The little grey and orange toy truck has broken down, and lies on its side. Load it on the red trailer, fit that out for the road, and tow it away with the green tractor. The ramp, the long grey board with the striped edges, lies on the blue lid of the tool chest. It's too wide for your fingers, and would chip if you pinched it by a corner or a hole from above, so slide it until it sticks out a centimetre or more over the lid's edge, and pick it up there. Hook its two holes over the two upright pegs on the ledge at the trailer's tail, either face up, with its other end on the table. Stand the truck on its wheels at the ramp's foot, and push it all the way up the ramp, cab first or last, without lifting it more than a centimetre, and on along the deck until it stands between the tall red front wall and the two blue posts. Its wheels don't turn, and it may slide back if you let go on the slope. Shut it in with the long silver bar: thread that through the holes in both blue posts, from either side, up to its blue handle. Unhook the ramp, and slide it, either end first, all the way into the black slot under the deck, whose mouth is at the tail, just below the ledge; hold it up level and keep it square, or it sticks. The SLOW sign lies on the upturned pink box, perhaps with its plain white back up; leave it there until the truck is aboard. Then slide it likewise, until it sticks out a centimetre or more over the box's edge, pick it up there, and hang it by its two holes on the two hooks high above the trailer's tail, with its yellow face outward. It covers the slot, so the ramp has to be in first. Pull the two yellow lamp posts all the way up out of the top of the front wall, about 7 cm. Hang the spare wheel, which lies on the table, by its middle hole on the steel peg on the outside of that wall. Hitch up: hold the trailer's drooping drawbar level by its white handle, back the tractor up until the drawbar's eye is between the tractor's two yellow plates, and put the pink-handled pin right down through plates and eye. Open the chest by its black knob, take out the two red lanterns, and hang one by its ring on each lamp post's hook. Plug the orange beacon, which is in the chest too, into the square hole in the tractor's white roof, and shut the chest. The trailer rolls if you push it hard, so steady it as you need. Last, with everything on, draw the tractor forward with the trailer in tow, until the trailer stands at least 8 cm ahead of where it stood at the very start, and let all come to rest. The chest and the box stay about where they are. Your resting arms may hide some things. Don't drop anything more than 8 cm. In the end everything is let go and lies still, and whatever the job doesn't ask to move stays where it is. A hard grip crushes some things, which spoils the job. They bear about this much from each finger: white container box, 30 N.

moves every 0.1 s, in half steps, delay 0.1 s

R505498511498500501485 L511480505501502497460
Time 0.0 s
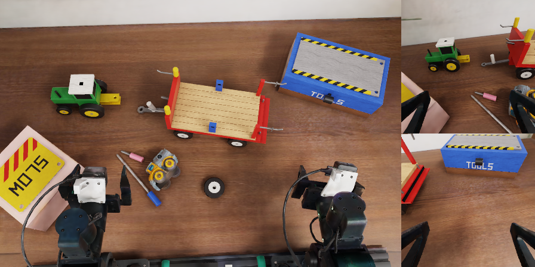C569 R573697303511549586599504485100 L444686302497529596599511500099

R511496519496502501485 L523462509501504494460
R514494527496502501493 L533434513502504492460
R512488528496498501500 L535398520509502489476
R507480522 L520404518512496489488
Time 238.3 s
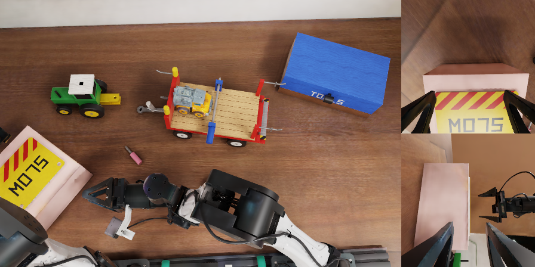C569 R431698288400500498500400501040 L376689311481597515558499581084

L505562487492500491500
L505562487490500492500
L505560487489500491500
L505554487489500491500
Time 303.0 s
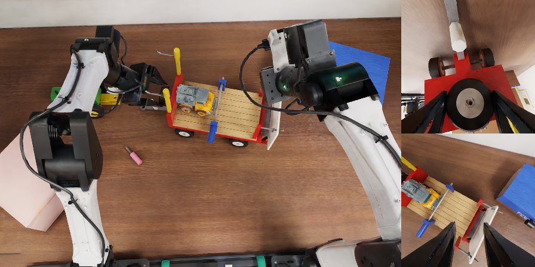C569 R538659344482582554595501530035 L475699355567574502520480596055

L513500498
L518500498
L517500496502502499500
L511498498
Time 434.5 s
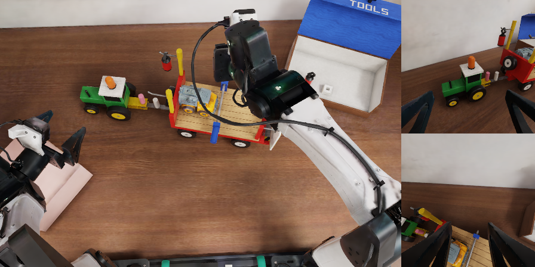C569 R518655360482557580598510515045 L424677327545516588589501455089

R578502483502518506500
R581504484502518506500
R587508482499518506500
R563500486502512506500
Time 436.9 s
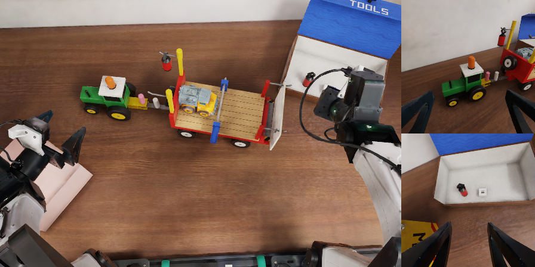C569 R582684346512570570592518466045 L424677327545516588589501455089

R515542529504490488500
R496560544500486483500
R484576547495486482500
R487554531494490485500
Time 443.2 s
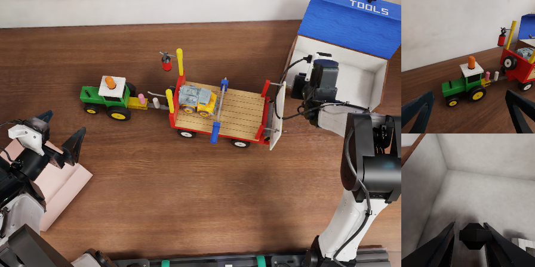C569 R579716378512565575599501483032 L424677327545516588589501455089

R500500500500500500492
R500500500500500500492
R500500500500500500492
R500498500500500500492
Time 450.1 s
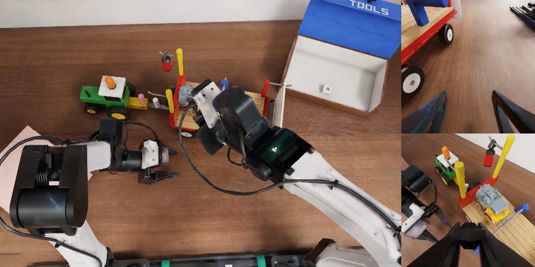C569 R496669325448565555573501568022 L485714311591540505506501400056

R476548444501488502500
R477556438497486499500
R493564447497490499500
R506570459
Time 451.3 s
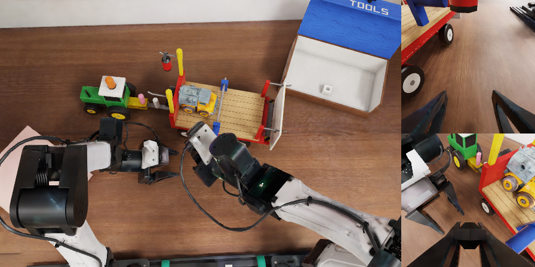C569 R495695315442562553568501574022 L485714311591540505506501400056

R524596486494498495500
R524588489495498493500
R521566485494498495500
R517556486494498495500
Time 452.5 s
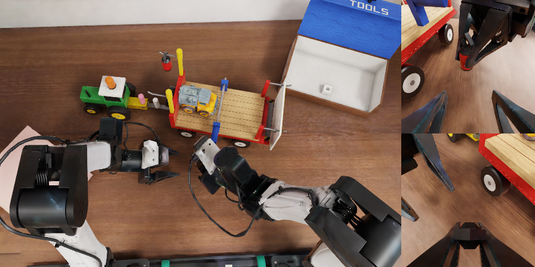C569 R498716316443563552568501574022 L485714311591540505506501400056

R511534485
R513534484
R513530484
R513524484
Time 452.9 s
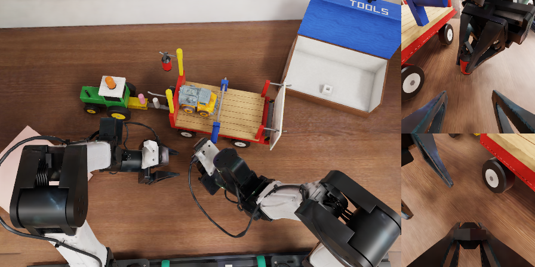C569 R498718315443563552568501574022 L485714311591540505506501400056

R513520484
R511516485
R511516485
R511516485
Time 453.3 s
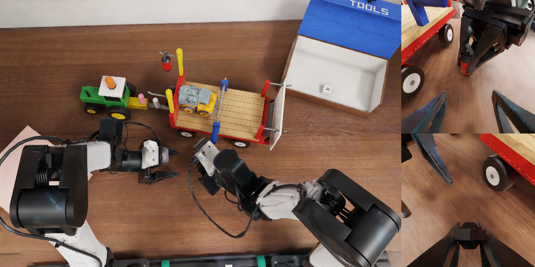C569 R498719315443564552568501574022 L485714311591540505506501400056

R511516485
R509514489
R505508494
R502502496
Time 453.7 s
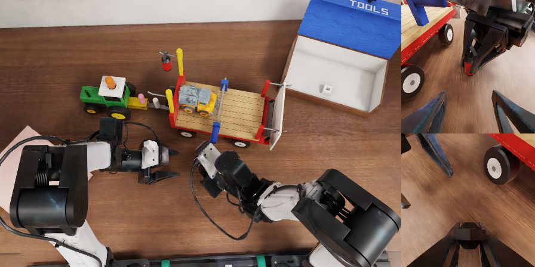C569 R499721314443565550567501574022 L485714311591540505506501400056

hold
hold
hold
R500498500500500500526
R500498500500500500526
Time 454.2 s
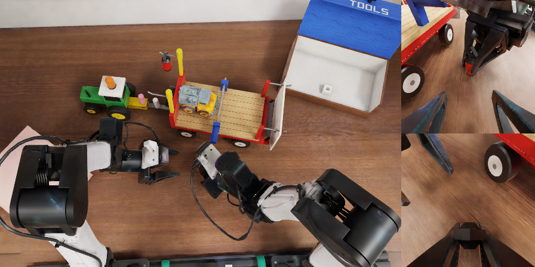C569 R499721313443565550567501574027 L485714311591540505506501400056

R500498500500500500514
hold
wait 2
R509488492
R519478485
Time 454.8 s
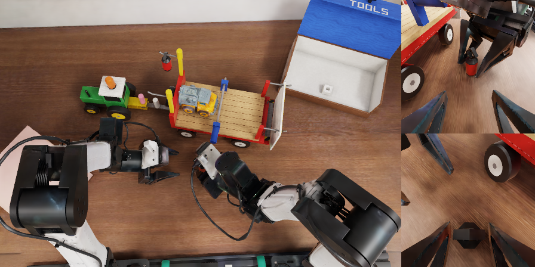C569 R500721313444566550567501574047 L485714311591540505506501400056

R519468485
R513464491505500504500
R513470491
R515474490
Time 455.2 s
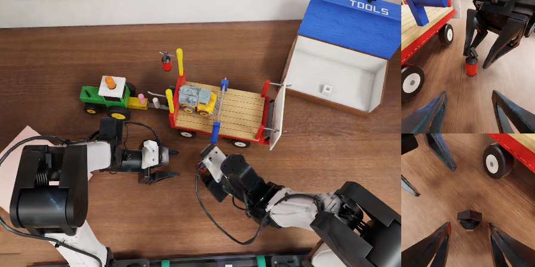C569 R503717310444566550567501574047 L485714311591540505506501400056

R513464491
R511452495
R506440501
R500432510506500505500
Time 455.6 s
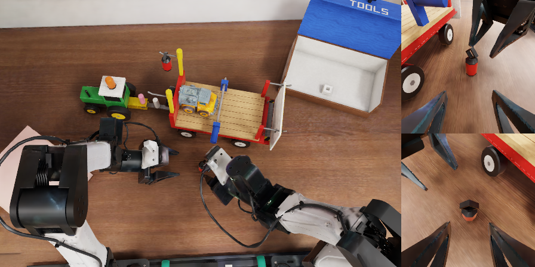C569 R507713307445568549567501574047 L485714311591540505506501400056

R495424513507500507500
R491412518508500509500
R495410513508500509500
R498410508510500510500
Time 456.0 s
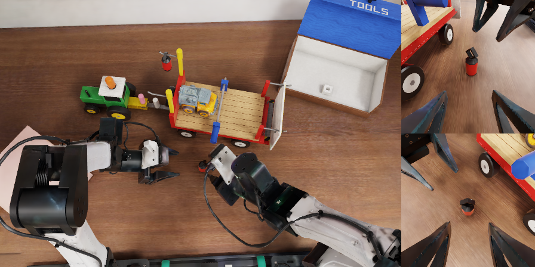C569 R509705306446569548567501574047 L485714311591540505506501400056

R502410503510500510500
R504410502508500509500
R495402506508500509500
R486394512511500509500
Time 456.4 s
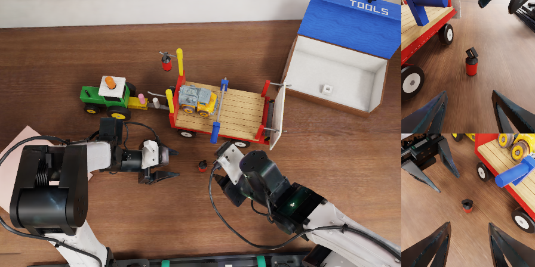C569 R512697304446569548567502574047 L485714311591540505506501400056

R474394518511500509500
R467400520510500508500
R474428518507502507500
R479454512506500505500
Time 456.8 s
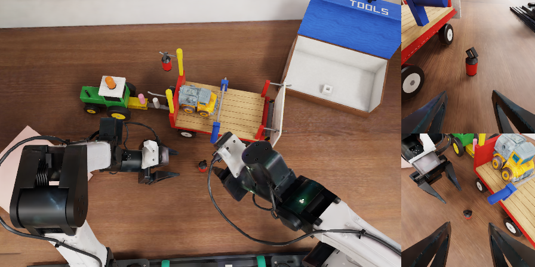C569 R509683306443566549567501574047 L485714311591540505506501400056

R487478506
R487480506
R487478506
R487478506
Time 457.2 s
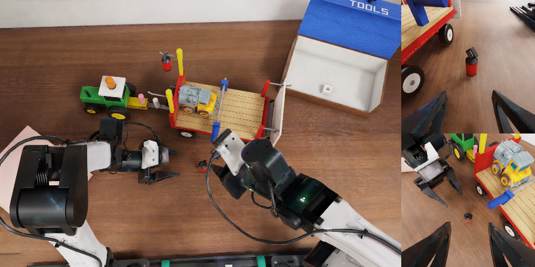C569 R509683306443566549567501575047 L485714311591540505506501400056

R492482506
R496488505
R498496504
hold
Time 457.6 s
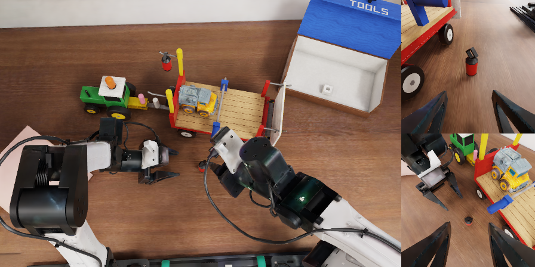C569 R508681307443565550567501574047 L485714311591540505506501400056

hold
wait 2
L507504500
L516506499
L524510496
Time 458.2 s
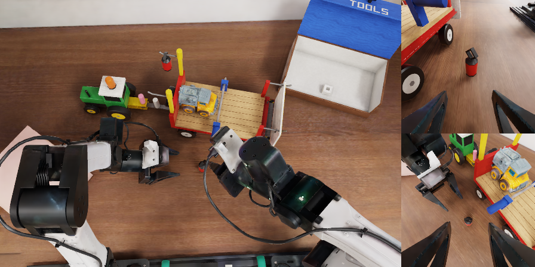C569 R508681307443565550567501574047 L486714311591540506505502400056

L527516489494498502500
L526522482488496501500
L528524481487496502500
L527526479484496501500
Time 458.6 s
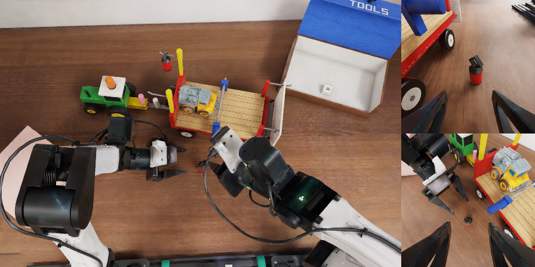C569 R508681307443565550567501574047 L492715313592539507504507400056

L528526481482496502500
L528528481485494503500
L528528484485494503500
L525530483483494504500
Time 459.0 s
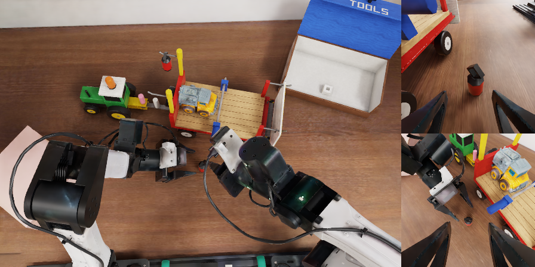C569 R508681307443565550567501574047 L497717312592539506504507400056

L520528484483494504500
L517524486486494505500
L510522486488494503500
L507520488491494504500
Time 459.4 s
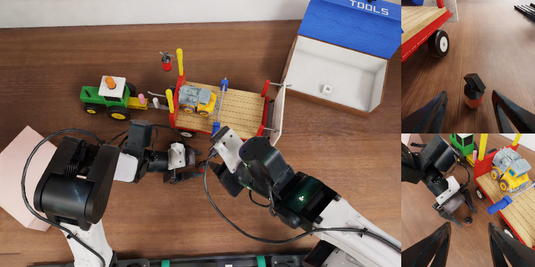C569 R508681307443565551567501574047 L502719312592539506505504400056

L507522488491496504500
L509522489491496504500
L509520489492496503500
L506516491495496503500
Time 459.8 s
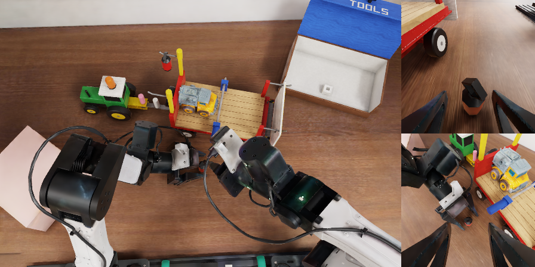C569 R508681307443565551567501574047 L504720312592539506505503400056

L499514488493496505500
L495514489493498505500
L495512489495498503500
L493512490
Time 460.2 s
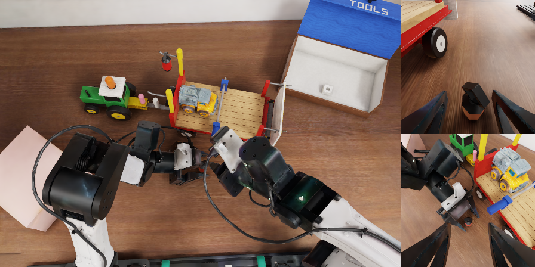C569 R508681307443565551567501574047 L505720312592540506505502400056

L494512492
L494510492
L495508493
L498504497
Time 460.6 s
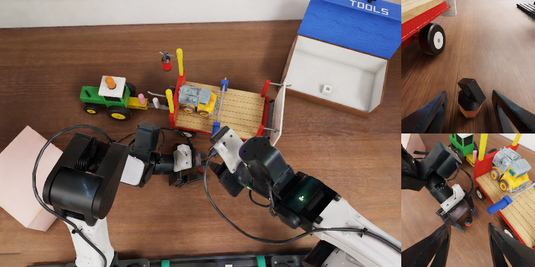C569 R508681307443565551567501574047 L504722311591541505506500400056

L500500500500498500495
L498500501500500500495
L500500500500500500492
L500498500500500500492
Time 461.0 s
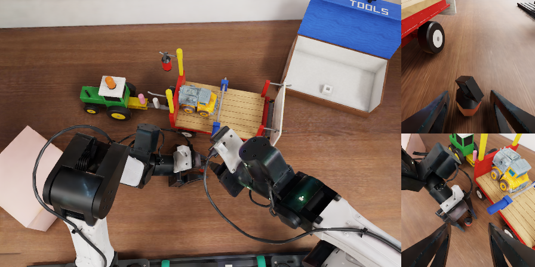C569 R508681307443565551567501574047 L504722311591541506506500400050

L500498500500500500492
L500498500500500500492
L500498500500500500492
L500498500500500500492
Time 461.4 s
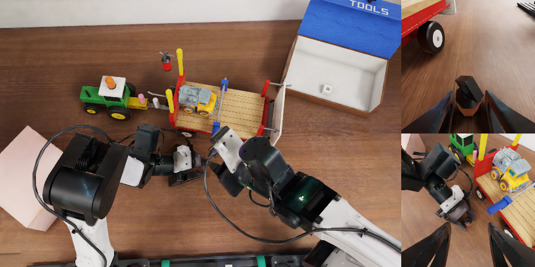C569 R508681307443565551567501574047 L504722310591541506506500400036

L500498500500500500492
L500498500500500500492
L500498500500500500492
L501498502502500499492
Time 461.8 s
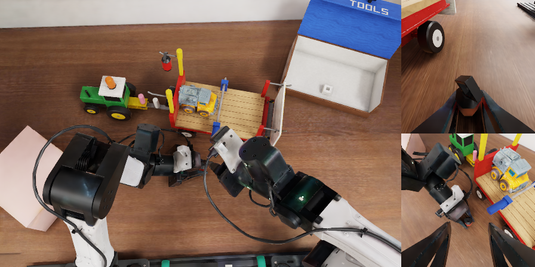C569 R508681307443565551567501574047 L504722310591541506506500400023

L501498502502500499492
L501498502500500500492
L501498502500500500495
L499498503502500499495
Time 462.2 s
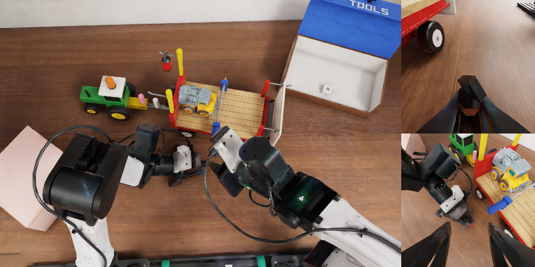C569 R508681307443565551567501574047 L504722310591541506506500400021

L501498502502500499506
hold
hold
hold
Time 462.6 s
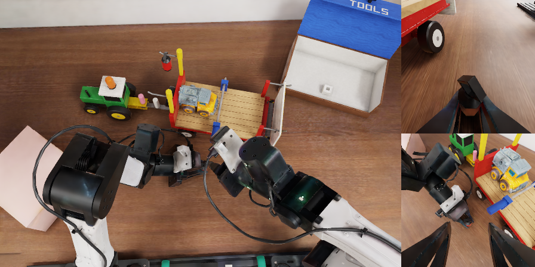C569 R508681307443565551567501574047 L504722310591541506506500400021

R522492519500508500500 L500484500
R544486540501516502500 L498468501
R552482547503520501500 L498458501
R558482550503520501500 L497444509506496501500
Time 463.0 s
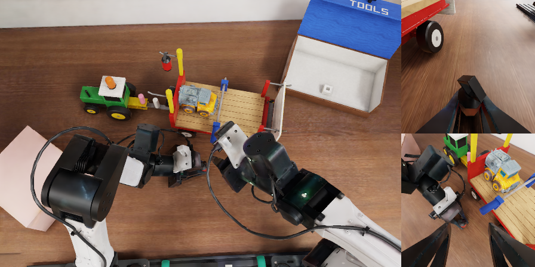C569 R512679312447564555572501569047 L504720310591542505506498400022

R561478550503520501500 L493440512507492503500
R561480550503520501500 L492442513507490503500
R560480549503518501500 L487446513506488505500
R561484550500520500500 L485452510501486509500
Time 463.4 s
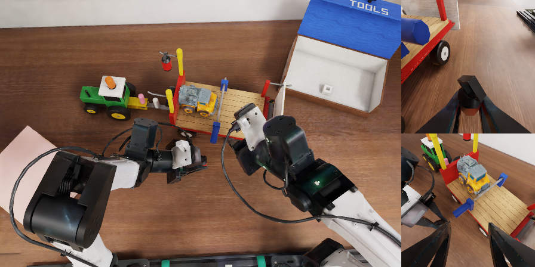C569 R522675321454562563580499559047 L503711311590542509509501400022

R562486552500520500500 L483452511503484508500
R563486554500520500500 L481450515506484508500
R565486553500520500500 L479454515504482509500
R566484554500520500500 L475454517504482509500
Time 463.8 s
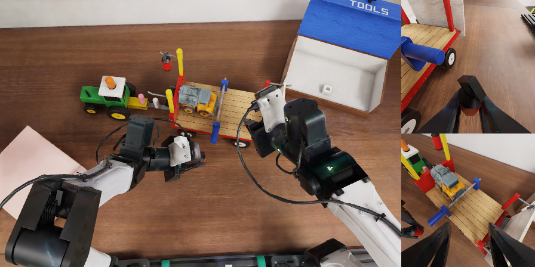C569 R532672331463561570588499548047 L502703311588546515515502401022

R548492538498514501500 L479462519505486507500
R548492538498516501500 L473464524505484507500
R552492544498518501500 L466462528507484507500
R564486555498522501500 L459450533510482508500
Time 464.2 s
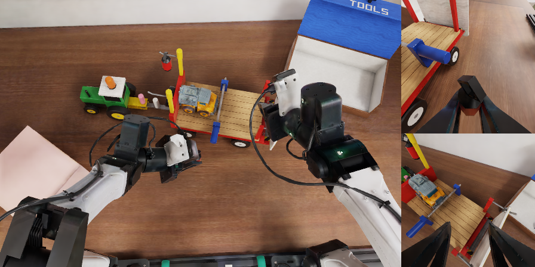C569 R540669339470560574592498539047 L498700311584550519522501402022

R551492540498516501500 L468454534513486505500
R551490540501518502500 L460456537515486507500
R557490544501520502500 L450460537513484508500
R567486556501524502500 L439456539517484510500
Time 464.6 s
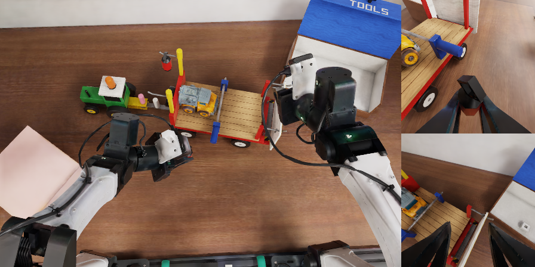C569 R548667345476560577595498531047 L493697312581553525529501404022

R555490542499520503500 L453458537520488508500
R555488542499520503500 L449456542520488508500
R562486548499522503500 L439458546516486509500
R572486555499528503500 L428452554517484508500
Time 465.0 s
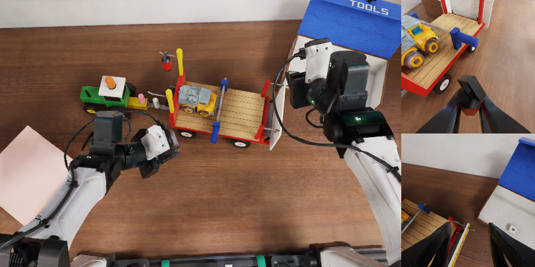C569 R556664353483558579597498522047 L484695316577555532536503407022

R559494540499522503500 L445454547519490506500
R559496537499524503500 L450454554517492503500
R564492544499526503500 L449452564515492497500
R573486554499530503500 L444450577513490494500
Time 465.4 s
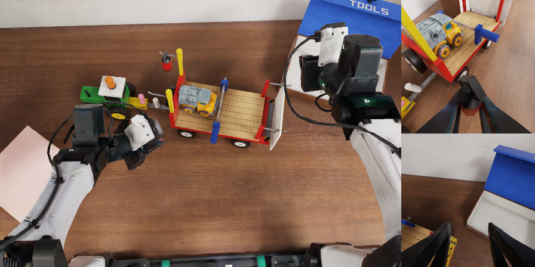C569 R565660362492557582599499511047 L474690324572555542545508411022

R560494539499524503500 L461462556508494494500
R563496535499524503500 L467458554507494493500
R569494540499526503500 L464450561508494490500
R572492545499528503500 L461448568508492490500
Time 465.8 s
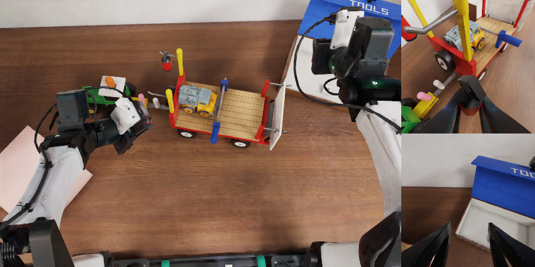C569 R573657370500555584600499501047 L468685333571552547550509414022

R575496546497530502500 L467452559505492489500
R576496547497530502500 L476456550502492489500
R566498537499526503500 L483464538503494491500
R569498538499526503500 L501472526502496492500
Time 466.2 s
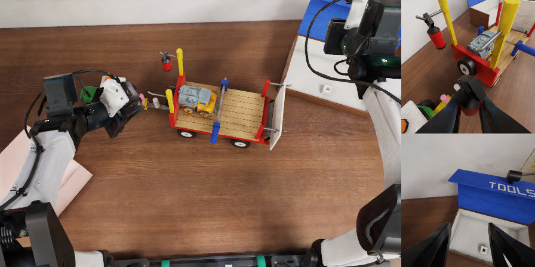C569 R581654378508554584600499491047 L464681340571549550554509416022

R570496539498528504500 L515478519503496493500
R560500532498524504500 L517478518504498495500
R557504527498522504500 L514486510
R552506523497520502500 L506490505
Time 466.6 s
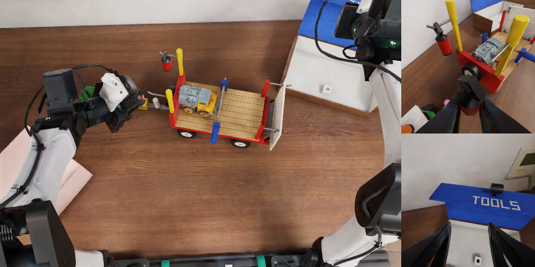C569 R589652385516553583598500480047 L465679342571547552556507417022

R553504524498520501500 L502490506
R543510514497518502500 L502490506
R540512509497516502500 L502490506
R537510508497514502500 L502490506
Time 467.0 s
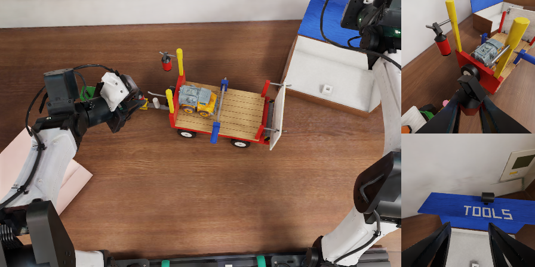C569 R592650389521553582597500475047 L465679342571547552556507417022

R538512510497514502500 L502490506
R537514508495514503500 L500490507
R534516508495514503500 L500492507
R534514508497514502500 L499492506
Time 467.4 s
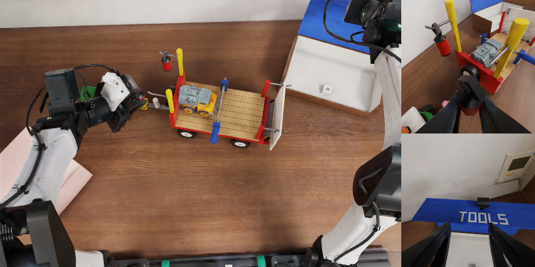C569 R595649391523552582596501472047 L466679343571547552556507417022

R536514507497514502500 L499494506
R534516504497512502500 L499496503
R529518500495510503500
R523518499494508502500
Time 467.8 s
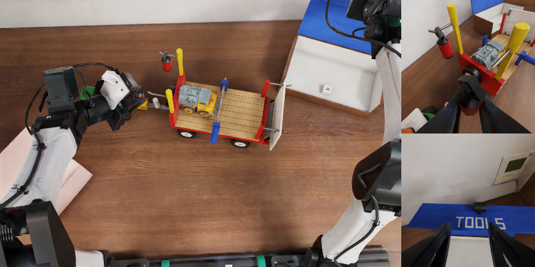C569 R597649392526552581595501469047 L466678343571546553556508417022

R522518497496508501500
R521518498496508501500
R519520496496508501500
R518520498497506502500
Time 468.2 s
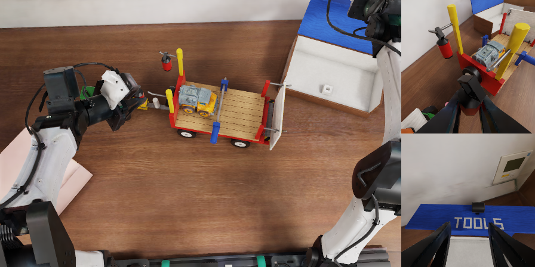C569 R598649392527552581595501468047 L466678343571546553556508417022

R512516497
R506512498
R500512500
R497512499
